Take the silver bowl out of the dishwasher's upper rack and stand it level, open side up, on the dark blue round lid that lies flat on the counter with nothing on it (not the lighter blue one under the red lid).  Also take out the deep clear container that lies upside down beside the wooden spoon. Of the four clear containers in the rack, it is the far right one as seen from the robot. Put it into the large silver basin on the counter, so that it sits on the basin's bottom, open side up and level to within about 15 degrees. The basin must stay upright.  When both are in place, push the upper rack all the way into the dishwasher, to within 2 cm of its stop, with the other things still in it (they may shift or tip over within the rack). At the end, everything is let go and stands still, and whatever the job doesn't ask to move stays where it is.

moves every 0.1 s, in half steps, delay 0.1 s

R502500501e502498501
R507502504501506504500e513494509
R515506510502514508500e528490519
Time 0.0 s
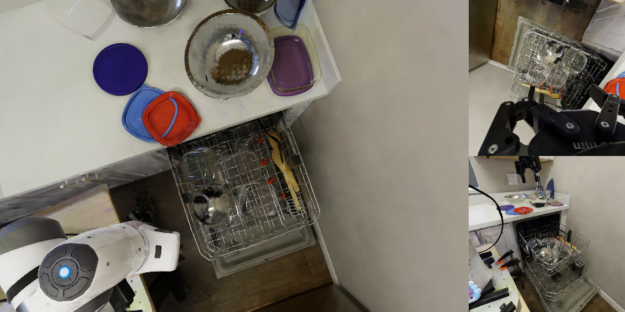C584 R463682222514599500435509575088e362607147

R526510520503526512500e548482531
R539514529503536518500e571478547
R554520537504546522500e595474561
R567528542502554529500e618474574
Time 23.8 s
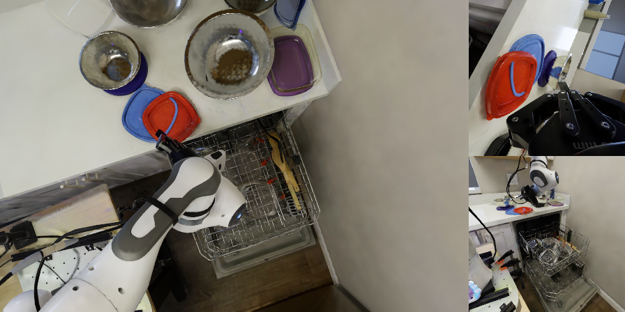C584 R447712289436543563451413509000e422613177

R519494480493496496500
R515494486493498496500
R511494489493498498500
R512496491493498498500
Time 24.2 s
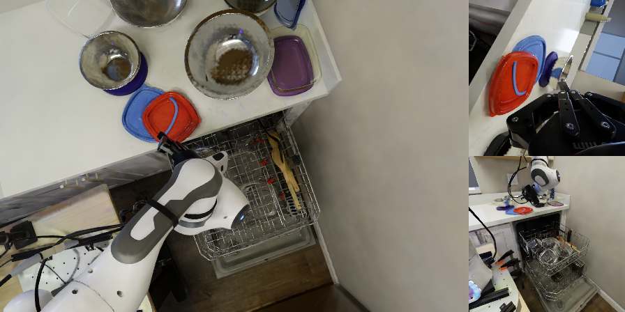C584 R448711288436544563450414509000e421613177

R510496491493498498500
R512496491493498498500
R511496493494500500500
R507496494
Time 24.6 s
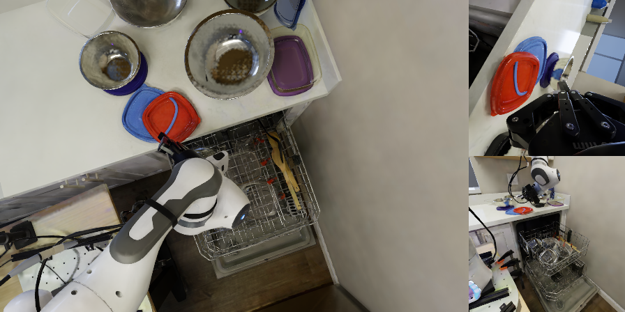C584 R449711287436546561449415510000e421613177

R503498497
hold
hold
hold
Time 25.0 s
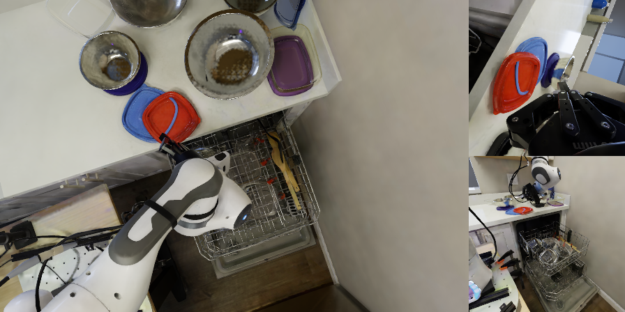C584 R450711286436547561449415511000e421612177

R501504498e502502501
R506516492497498497500e506504500
R514532484494494493500e515508502
R526550474491492488500e525514501
R541568468488490485500e536520503
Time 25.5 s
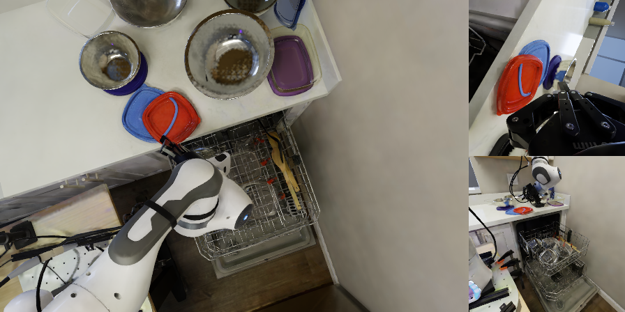C584 R450712284435550558447416512000e422613176

R556588462484488479500e549528505
R571604458483486476500e562536506
R583618455482484472500e570544506
R594624449481482470500e578550504
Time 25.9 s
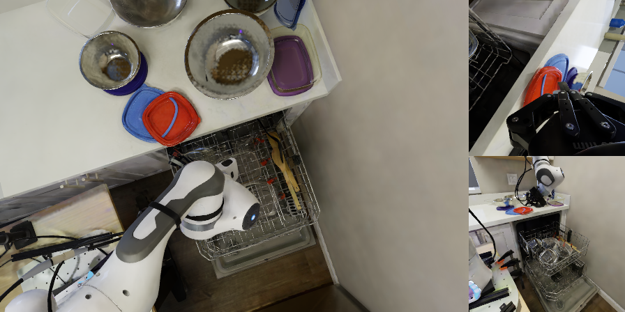C584 R457723275437562547437424516000e425615176

R604630447483478467500e582556503
R611630445484476465500e585562500
R618632447486474462500e586568497
R625630447488472462500e585572493
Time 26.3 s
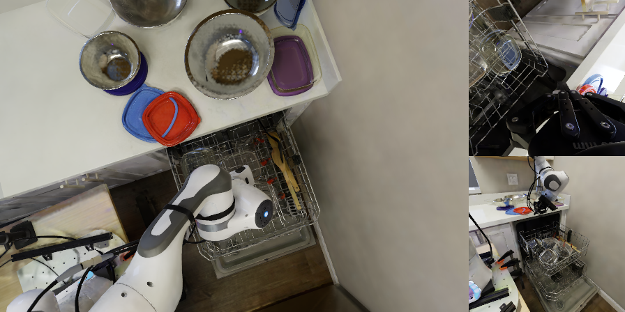C584 R472741261445578531422439516000e434620176

R628628451489470461500e584576489
R629624456491470461500e584580488
R631618462493468460500e581582484
R628614469498468461500e576584481
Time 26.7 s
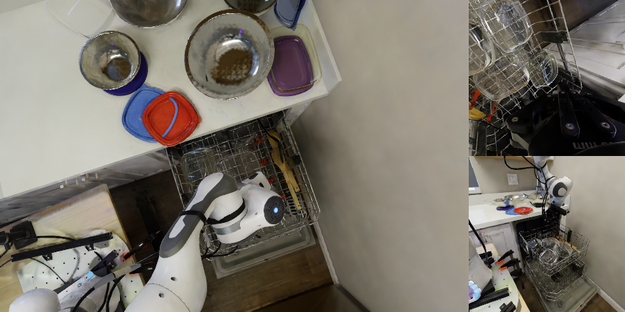C584 R491758248460590514409458508000e444628174

R624608476500466463500e571586481
R618602484503466464500e567586480
R609596491503466466500e561586479
R601590499506468467500e556584478
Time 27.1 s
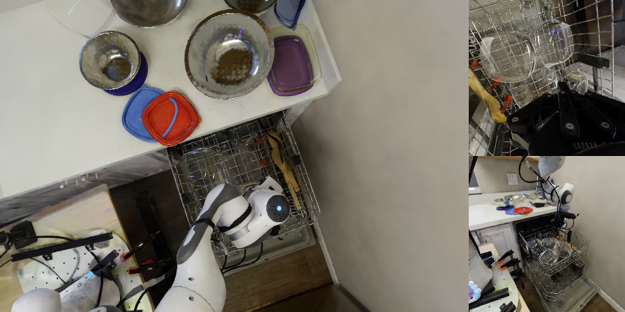C584 R510772237478597502403478493000e452638171

R591582506507470471500e550582478
R578576512510472475500e544578480
R567568517511474478500e538572481
R554560523509476481500e533566483
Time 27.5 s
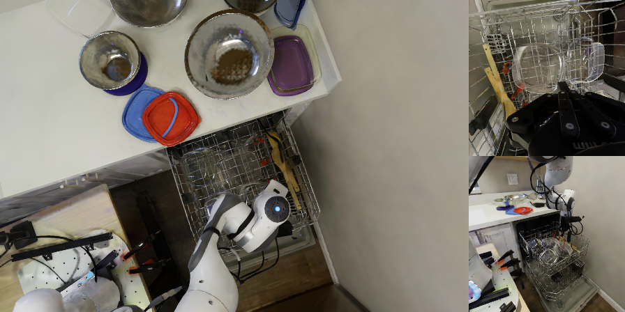C584 R524782232493600497403493478000e458646168

R541552528510480485500e527558486
R529542531511484489500e522550490
R516532535512488492500e516540491
R506524536512492497500e513530494
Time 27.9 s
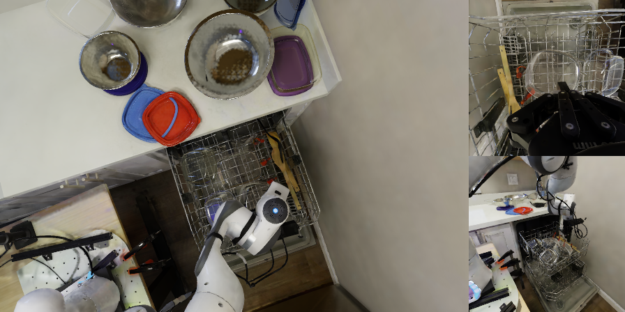C584 R531787230502600496405501469000e461652166

R498518538512494499500
R494516539511496501500
R492516538511496501500
R491516536511496501500
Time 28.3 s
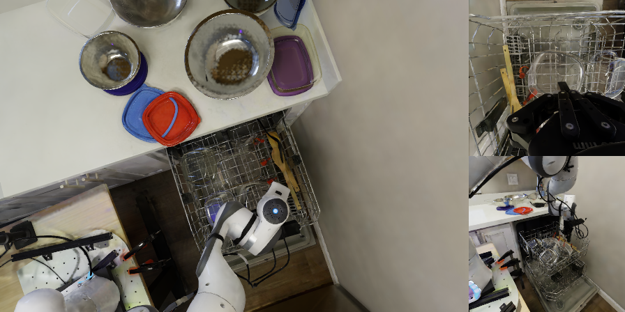C584 R533788230503600497405502468000e462653166

R491516529509496502500
R495514518506496500500
R498508509
hold
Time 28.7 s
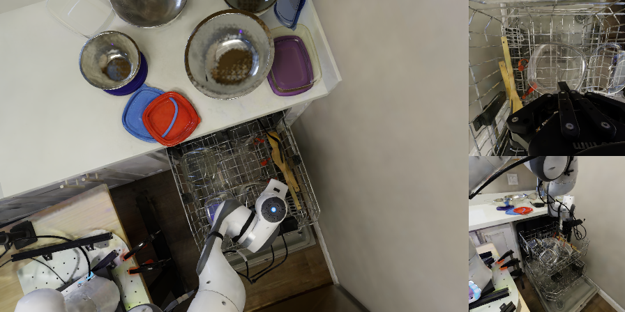C584 R531790234503600501406503467000e463655166

R502496499
R501494498
R499496498
R497498497
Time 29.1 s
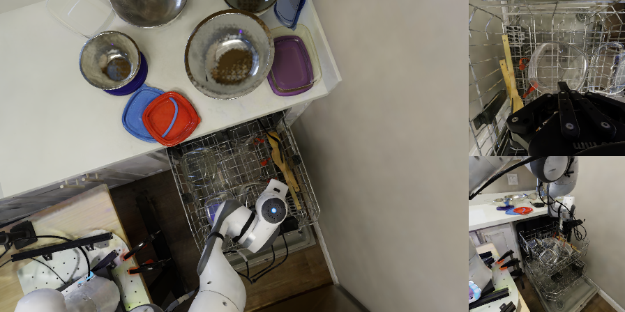C584 R532790235503600502406504467000e463656165

R497498497
R497498497
R497498497
R497498497
R497498497
R512514476
R527528455496500499500
R539540439
R550554432495500497500
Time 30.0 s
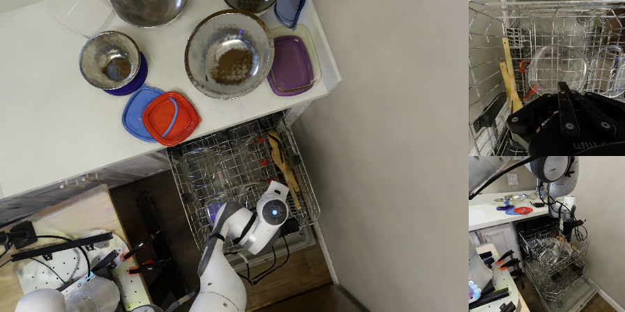C584 R533791232503600500406503466000e463657165

R556562433495500497500
R556564439
R553574450
R549584460498500499500
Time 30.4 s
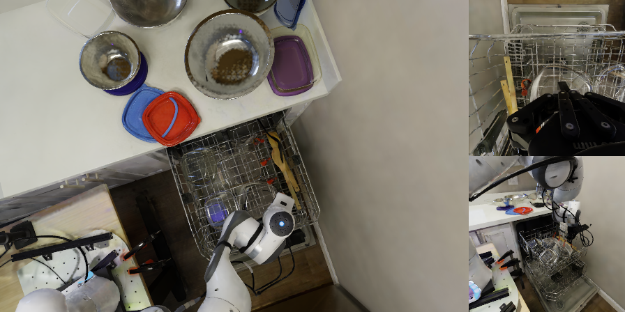C584 R539798220504600497406502466000e465661162

R543580469
R535590484
R528600495
R524588504
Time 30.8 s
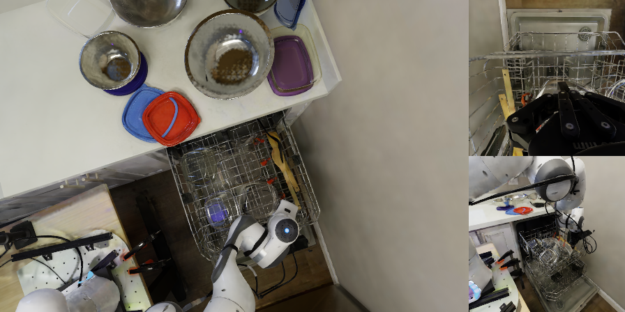C584 R543808214503600497406501466000e467670161

R521588507
R521584509
R522580506498498494500
R522578506498498494500
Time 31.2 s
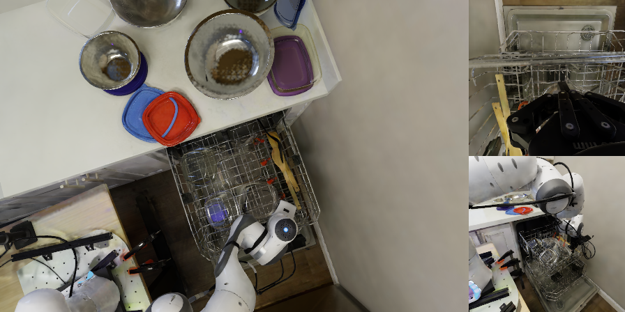C584 R543819214502600497406501466000e468679163

R518558512498500494500
R514540519
R511524524
R509514526
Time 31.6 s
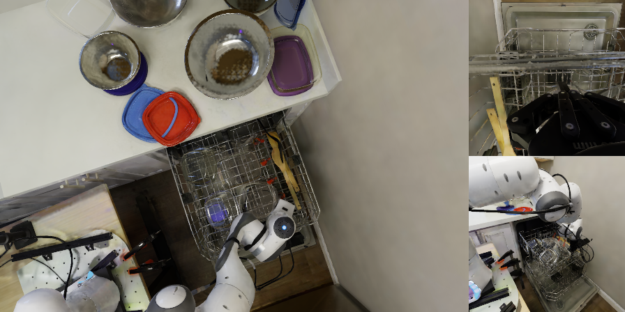C584 R544826215502600497406501466000e468686165

R505510528
R502510529
R501512525
R501514518
